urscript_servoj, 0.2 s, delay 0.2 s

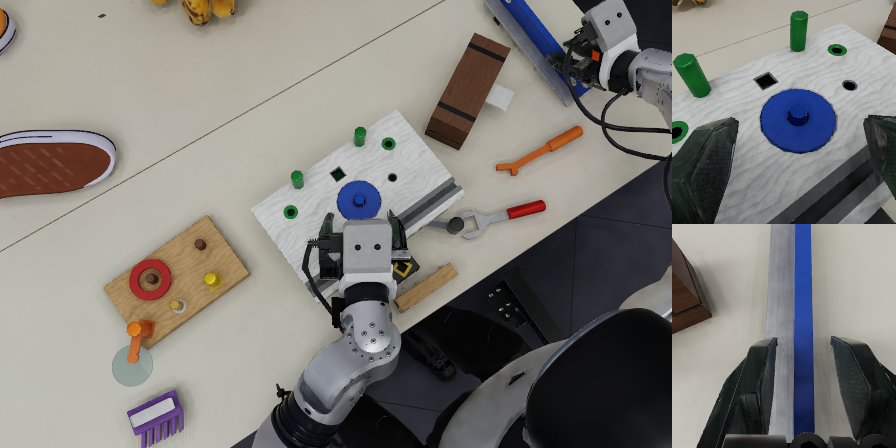R joints -22 -73 12 34 61 27 26, 326 -409 43, 77 -1 -64, -2 -100 0, 31. L joints -39 37 -32 -43 -82 51 53, 286 -4 113, 75 -52 -42, -57 -82 0, 68. Camera 164 128 771, 20 -15 -97, -59 -81 1
servoj([-0.3874, -1.2796, 0.2152, 0.5912, 1.0643, 0.4686, 0.4526]) # right
rq_move(157) # right
servoj([-0.6750, 0.6517, -0.5581, -0.7446, -1.4242, 0.8967, 0.9224]) # left
rq_move(43) # left

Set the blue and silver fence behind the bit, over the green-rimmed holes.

servoj([-0.4515, -1.2241, 0.2552, 0.6679, 1.0121, 0.4398, 0.4703]) # right
rq_move(155) # right
servoj([-0.6722, 0.6721, -0.5272, -0.7892, -1.5086, 0.9061, 0.9784]) # left
